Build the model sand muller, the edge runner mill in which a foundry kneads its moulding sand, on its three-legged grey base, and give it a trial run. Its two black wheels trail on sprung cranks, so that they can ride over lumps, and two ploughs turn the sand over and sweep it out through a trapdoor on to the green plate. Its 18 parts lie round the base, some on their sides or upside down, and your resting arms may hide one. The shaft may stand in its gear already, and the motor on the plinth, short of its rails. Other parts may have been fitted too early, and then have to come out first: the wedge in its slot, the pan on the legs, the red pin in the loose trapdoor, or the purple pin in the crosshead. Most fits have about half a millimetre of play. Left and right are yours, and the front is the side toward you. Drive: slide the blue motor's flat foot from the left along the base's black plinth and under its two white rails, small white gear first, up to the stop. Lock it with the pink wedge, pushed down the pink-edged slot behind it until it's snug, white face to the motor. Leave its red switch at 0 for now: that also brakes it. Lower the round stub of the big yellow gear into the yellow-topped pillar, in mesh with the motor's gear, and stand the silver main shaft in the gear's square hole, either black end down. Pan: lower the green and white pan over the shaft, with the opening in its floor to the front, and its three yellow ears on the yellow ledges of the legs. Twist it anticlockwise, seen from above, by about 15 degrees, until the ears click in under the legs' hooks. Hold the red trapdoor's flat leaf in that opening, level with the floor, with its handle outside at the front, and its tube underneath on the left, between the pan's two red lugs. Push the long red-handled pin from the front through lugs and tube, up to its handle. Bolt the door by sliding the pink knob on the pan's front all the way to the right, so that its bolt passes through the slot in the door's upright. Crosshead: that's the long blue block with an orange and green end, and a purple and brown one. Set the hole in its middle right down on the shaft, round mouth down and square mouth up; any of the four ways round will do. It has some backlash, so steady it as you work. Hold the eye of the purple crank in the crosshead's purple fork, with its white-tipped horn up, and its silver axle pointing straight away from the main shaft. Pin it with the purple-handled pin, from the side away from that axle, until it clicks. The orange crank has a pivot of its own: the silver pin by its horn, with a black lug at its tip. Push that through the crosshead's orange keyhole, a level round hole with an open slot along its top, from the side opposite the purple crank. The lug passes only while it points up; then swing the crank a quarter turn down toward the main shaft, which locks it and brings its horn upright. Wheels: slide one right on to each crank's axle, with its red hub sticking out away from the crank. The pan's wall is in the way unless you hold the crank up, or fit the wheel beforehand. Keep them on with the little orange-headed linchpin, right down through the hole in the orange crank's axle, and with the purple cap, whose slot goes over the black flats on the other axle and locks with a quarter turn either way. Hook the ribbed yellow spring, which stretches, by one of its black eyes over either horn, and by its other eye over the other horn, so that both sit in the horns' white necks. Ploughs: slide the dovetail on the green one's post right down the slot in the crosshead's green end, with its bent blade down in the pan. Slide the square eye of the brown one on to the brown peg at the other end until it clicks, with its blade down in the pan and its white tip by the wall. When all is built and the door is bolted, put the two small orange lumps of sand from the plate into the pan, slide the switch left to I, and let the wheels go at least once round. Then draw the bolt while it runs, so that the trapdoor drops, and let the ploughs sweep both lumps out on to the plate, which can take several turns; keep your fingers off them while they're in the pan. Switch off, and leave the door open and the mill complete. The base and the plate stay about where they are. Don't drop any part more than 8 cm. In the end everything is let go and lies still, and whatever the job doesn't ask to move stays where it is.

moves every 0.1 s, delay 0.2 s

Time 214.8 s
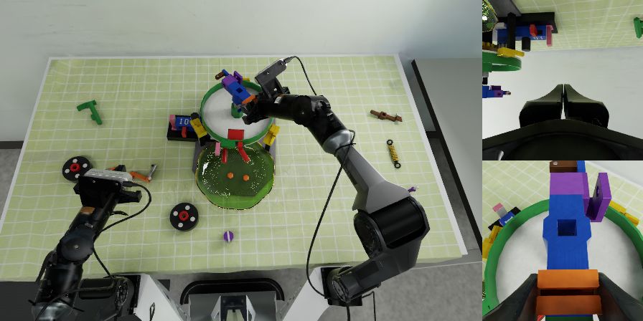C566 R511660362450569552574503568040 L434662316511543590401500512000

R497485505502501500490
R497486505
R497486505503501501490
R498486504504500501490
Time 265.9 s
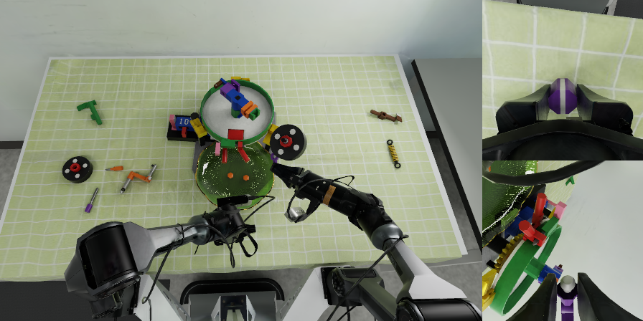C566 R527664319420526554454416473015 L499713283499600499401499485028

L501499501500500500473
L500499501
L501499500
L501500500
hold
L499487500
L497475498500501501490
L486477495500503503490
L476483491500506505490
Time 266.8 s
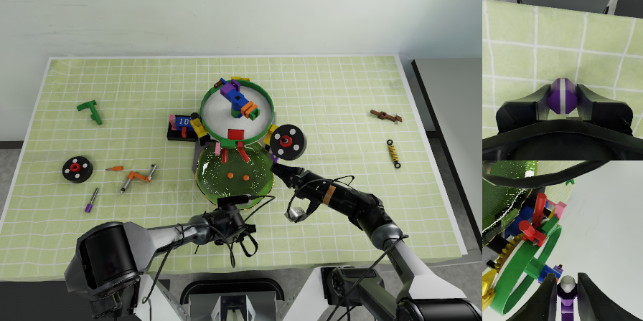C566 R527664319420526554454416473015 L499713283499600499401499485028

L468493489500508508490
L461500487500510510490
L459502488501511510490
L459502489501512510490
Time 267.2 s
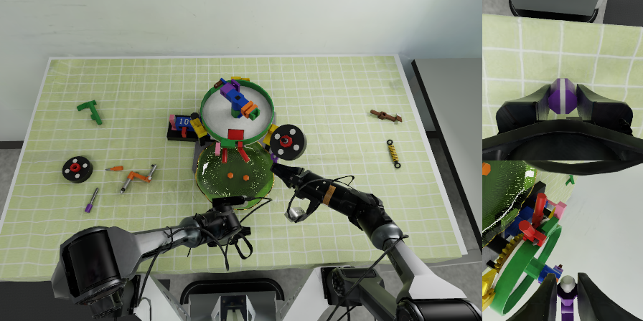C566 R527664319420526554454416473015 L493708280494600498401494489028

L461501490502512509490
L462499491502513509490
L467497494502513507490
L471495497503514506490
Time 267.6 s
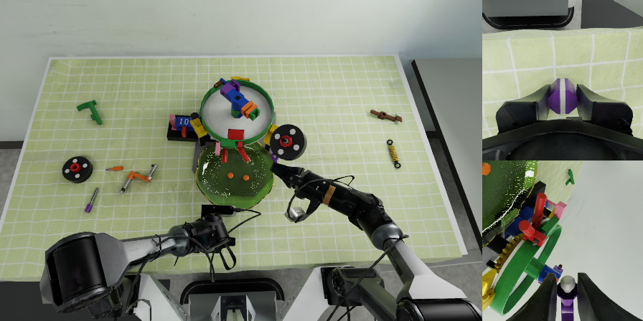C566 R527664319420526554454416473015 L481710276484599499401484501028

L477493500503515504490
L480492502504515503490
L485491504504515501490
L488490505505514500490
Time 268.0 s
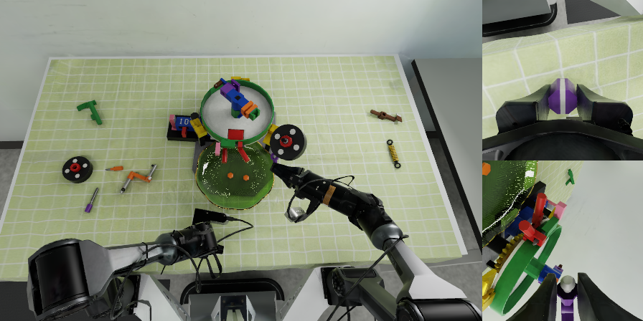C566 R527664319420526554454416473015 L473709274479598503403479514028

L492489506505514500490
L495488507505514499490
L498487508506514498490
L499487508506514498490
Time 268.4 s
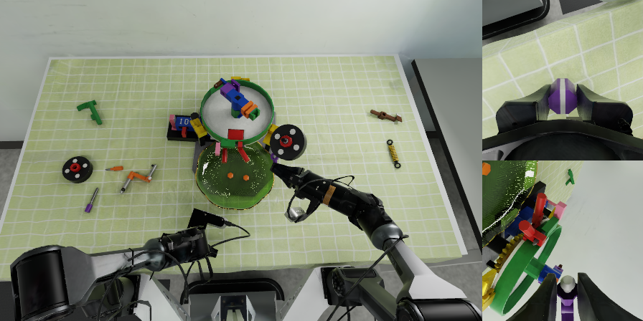C566 R527664319420526554454416473015 L471706275481598510406479527028

L501486509506514497490
L503486509507514497490
L505485510507514496490
L507484510507513496490
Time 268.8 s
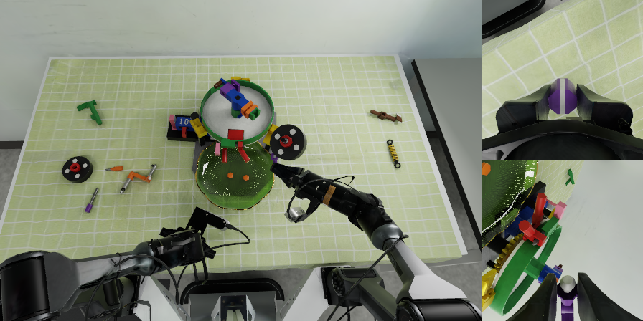C566 R527664319420526554454416473015 L471702278486597517410480539028

L508482510507513495490
L510481510508513495490
L512479511508513494490
L515477511509513493490
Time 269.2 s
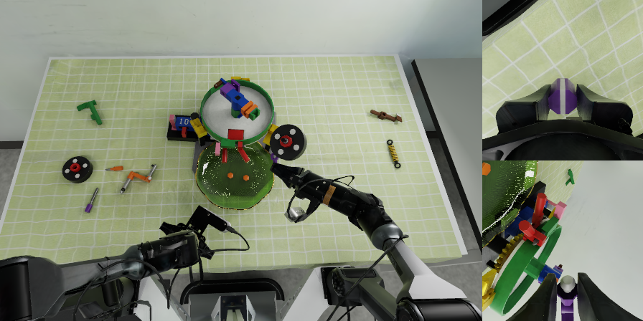C566 R527664319420526554454416473015 L473698280491597524415480549028

L516476511509513493490
L516475511509512492490
R494502486502495498490 L515476510509511493490
R487505473504491496490 L514476509508510493490
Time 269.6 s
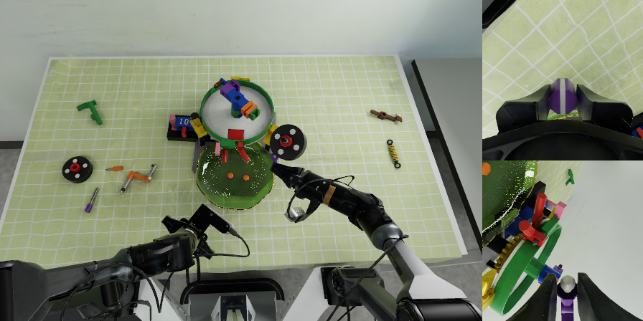C566 R527664319420526554454416473015 L476692283499595531421480558028

R483506466505489495490 L513478508507509494490
R481507461507486494490 L512477508508509494490
R481508459508485494490 L512476508508509494490
R484508463507487494490 L512478507508508494490
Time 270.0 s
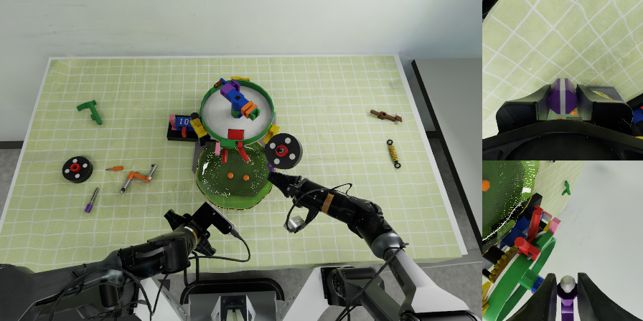C566 R524665312418527550454418468015 L479687285507593537425480564028

R484506467509487493490 L513475507508509493490
R483505472512488491490 L514471508509510493490
R478504493513491487490 L514468508510511492490
R473503512513494485490 L514467508511511492490
